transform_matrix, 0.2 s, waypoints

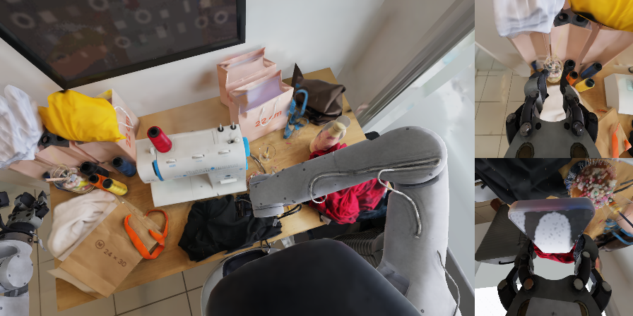R 307 -150 165, 6 -28 -96, 99 -13 10, 83. L 511 568 272, 87 -1 -49, -1 -100 1, 21. Camera 213 23 1015, 30 -10 -95, -29 -96 0
right matrix: 0.148 0.987 0.061 0.307 0.952 -0.126 -0.281 -0.150 -0.269 0.100 -0.958 0.165; gripper: 0.083
left matrix: 0.488 -0.006 0.873 0.511 0.003 -1.000 -0.009 0.568 0.873 0.008 -0.488 0.272; gripper: 0.021

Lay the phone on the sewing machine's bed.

right matrix: -0.025 0.992 0.122 0.305 0.955 0.060 -0.289 -0.112 -0.294 0.109 -0.949 0.164; gripper: 0.042
left matrix: 0.489 -0.005 0.872 0.511 0.004 -1.000 -0.008 0.569 0.872 0.007 -0.489 0.272; gripper: 0.022
